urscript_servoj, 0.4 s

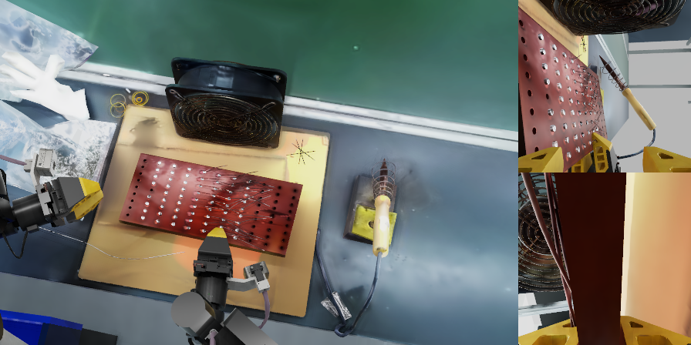R joints 58 118 28 73 53 104, 308 15 64, 98 7 -18, -18 0 -98, 13. L joints 31 104 52 -32 82 -3, 336 242 127, 53 -84 -15, 2 -16 99, 39. Camera 95 -97 1102, 32 6 -95, 17 -99 0
servoj([1.0140, 2.0544, 0.4818, 1.2716, 0.9172, 1.8160]) # right
rq_move(219) # right
servoj([0.5457, 1.8195, 0.9092, -0.5520, 1.4282, -0.0458]) # left
rq_move(149) # left

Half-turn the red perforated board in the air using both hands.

servoj([1.0221, 2.1410, 0.5081, 1.2920, 0.9737, 1.8414]) # right
rq_move(178) # right
servoj([0.5457, 1.8195, 0.9092, -0.5521, 1.4282, -0.0445]) # left
rq_move(147) # left
